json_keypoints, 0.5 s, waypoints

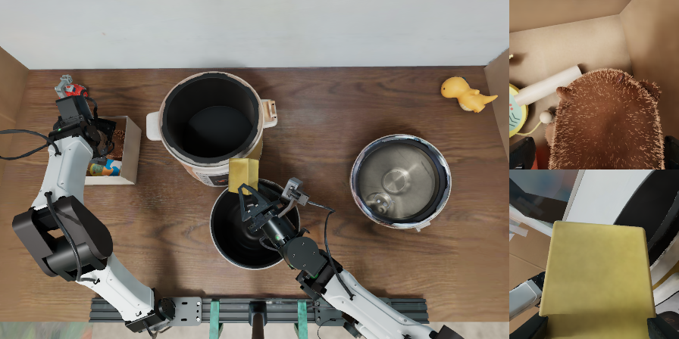R 291 22 257, 81 58 3, 30 -38 -88, 47. L 467 460 75, 30 32 -90, 95 -23 24, 79. Camera 156 0 858, 27 1 -96, 0 -100 -1
{"right": {"points": [193.4, -47.9, 253.5, 280.7, 34.9, 286.2, 300.9, 9.6, 227.4]}, "left": {"points": [430.5, 421.0, 183.1, 513.2, 448.8, 87.1, 420.0, 471.1, 63.9]}}

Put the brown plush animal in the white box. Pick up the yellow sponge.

{"right": {"points": [187.8, -15.5, 251.0, 274.3, 63.1, 292.7, 283.8, 60.3, 230.3]}, "left": {"points": [429.5, 419.6, 196.1, 515.0, 445.8, 101.9, 421.8, 469.1, 76.3]}}
